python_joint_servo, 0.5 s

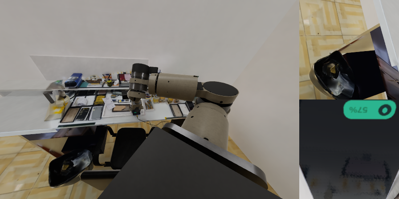R joints -2 109 36 59 -105 -33 0, 529 -513 12, 27 -21 -94, 61 79 0, 71. L joints -26 34 -28 -117 106 -98 81, 470 455 413, 80 0 -60, 42 -72 55, 76. Base. Head -54 43. Camera 98 -44 713, 40 -65 -65, -81 -58 9
right.servo_j([-0.039, 1.903, 0.630, 1.034, -1.832, -0.580, 0.001])
right.gripper.move(0.071)
left.servo_j([-0.454, 0.587, -0.486, -2.041, 1.845, -1.703, 1.413])
left.gripper.move(0.076)
base.move(0.000, 0.000, 0.000)
head.move(-0.949, 0.750)

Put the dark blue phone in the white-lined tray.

right.servo_j([0.133, 1.922, 0.681, 1.231, -1.807, -0.624, -0.155])
right.gripper.move(0.058)
base.move(0.000, 0.000, 0.002)
head.move(-0.948, 0.750)
